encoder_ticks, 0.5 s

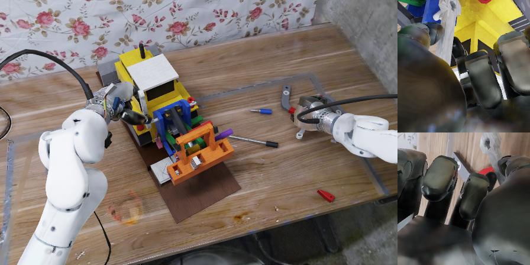R joints -63 -61 -8 -106 -96 21 17, 556 -416 60, 31 -39 -87, -79 -61 -1, 8, tips 54 -145 237, 54 -163 238, 48 -134 149, 70 -130 139, 78 -143 115. L joints 36 34 27 -124 44 37 -54, 575 68 245, 10 -50 -86, 98 20 0, 10, tips -21 146 234, -23 164 234, -7 147 143, 14 148 139, 24 161 123. Camera 64 92 893, 54 -16 -83, -29 -96 0
1326,1355,1959,840,953,2284,2247,8,54,-145,237,54,-163,238,48,-134,149,70,-130,139,78,-143,115,2456,2434,2358,638,2546,2470,1436,10,-21,146,234,-23,164,234,-7,147,143,14,148,139,24,161,123

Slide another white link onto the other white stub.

1326,1355,1959,840,953,2284,2247,0,54,-145,237,54,-163,238,48,-134,149,70,-130,139,78,-143,115,2441,2420,2379,644,2560,2482,1434,0,-21,146,234,-23,164,234,-7,148,143,14,148,139,24,161,123
